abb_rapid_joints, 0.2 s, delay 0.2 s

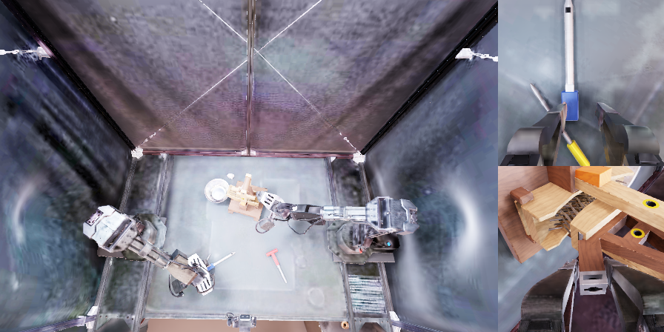R joints -10 -4 37 -68 25 -22, 167 -56 140, 50 57 -65, 17 68 72, 22. L joints -29 8 35 15 44 109, -136 152 26, 11 -17 -98, -87 -50 -1, 32. Camera -165 3 1142, 42 -1 -91, 1 -100 1
T_ROB_R: MoveAbsJ [-10.2,-3.6,37.0,-67.8,24.9,-21.8], vmax, fine, tool0;
T_ROB_R: g_MoveTo 21.9;
T_ROB_L: MoveAbsJ [-28.8,8.0,34.9,14.6,43.9,108.6], vmax, fine, tool0;
T_ROB_L: g_MoveTo 31.6;

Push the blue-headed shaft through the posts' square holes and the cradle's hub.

T_ROB_R: g_MoveTo 9.5;
T_ROB_L: MoveAbsJ [-28.0,8.8,35.7,14.9,43.1,108.2], vmax, fine, tool0;
T_ROB_L: g_MoveTo 31.9;
